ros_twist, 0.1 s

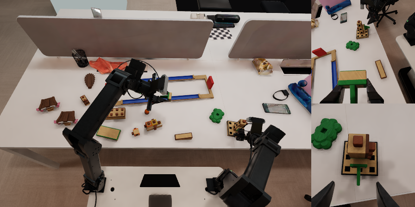R 235 -443 114, 64 -10 -76, -17 -99 0, 53. L 313 -20 320, -3 -85 -52, -97 14 -18, 31. Camera -93 41 915, 53 -2 -85, 0 -100 2

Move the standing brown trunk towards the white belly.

right_twist: {linear: {x: 0.000, y: 0.000, z: 0.000}, angular: {x: 0.00, y: 0.00, z: 0.00}}
right_gripper: {position: 0.054}
left_twist: {linear: {x: 0.000, y: 0.000, z: 0.000}, angular: {x: 0.00, y: 0.00, z: 0.00}}
left_gripper: {position: 0.000}
